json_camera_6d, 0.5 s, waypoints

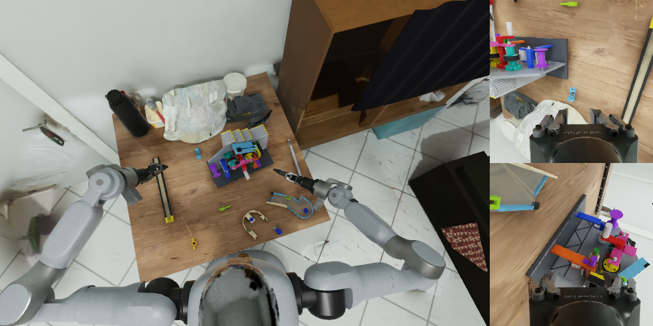R 147 36 1216, -83 -36 42, -40 -12 -91, 76. L -327 27 1075, 31 -13 94, -79 53 33, 36. Camera 1264, -1 -36 -93
{"right": {"position": [0.147, 0.036, 1.216], "rotation": [-0.376, 0.926, 0.041, -0.405, -0.125, -0.906], "gripper": 0.076}, "left": {"position": [-0.327, 0.027, 1.075], "rotation": [0.537, 0.841, -0.063, -0.785, 0.526, 0.326], "gripper": 0.036}}

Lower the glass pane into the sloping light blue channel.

{"right": {"position": [0.185, 0.101, 1.221], "rotation": [0.058, 0.964, 0.260, -0.689, 0.227, -0.688], "gripper": 0.076}, "left": {"position": [-0.327, 0.027, 1.075], "rotation": [0.537, 0.841, -0.063, -0.785, 0.526, 0.326], "gripper": 0.037}}
